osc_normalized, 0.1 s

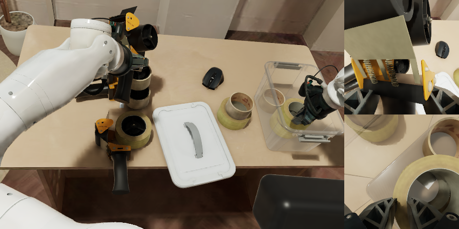R 529 -328 102, 15 18 -97, 78 -62 0, 17. L 557 216 229, 59 -31 -75, -18 -95 25, 41. Camera -33 203 853, 57 -14 -81, 0 -99 17

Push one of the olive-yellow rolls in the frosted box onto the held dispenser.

[-0.008, 0.001, 0.129, -0.002, 0.005, -0.001, 1.00, 0.000, 0.000, 0.000, 0.000, 0.000, 0.000, 1.00]
